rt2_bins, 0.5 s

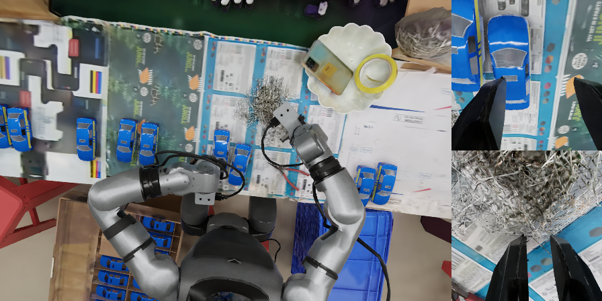R 300 -148 13, -1 0 -100, 72 -69 -1, 19. L 197 78 82, -1 2 -100, -3 100 2, 55. Camera 363 53 804, -18 -2 -98, 12 -99 0

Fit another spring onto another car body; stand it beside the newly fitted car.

0 128 129 127 128 128 128 194 129 122 124 129 128 128 79
